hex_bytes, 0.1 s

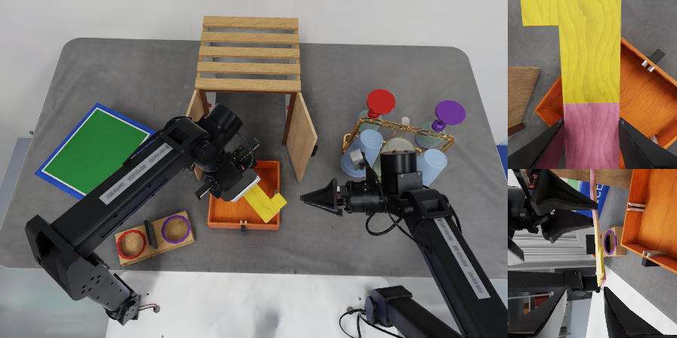R 117 636 208, -93 36 9, 37 93 10, 29. L -23 685 269, 40 91 -1, -74 32 -59, 42. Camera 855, 1 92 40, 100 -1 0

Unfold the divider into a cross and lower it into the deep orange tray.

8008008008018077F6AC380F7FB7F180C7FF804C83
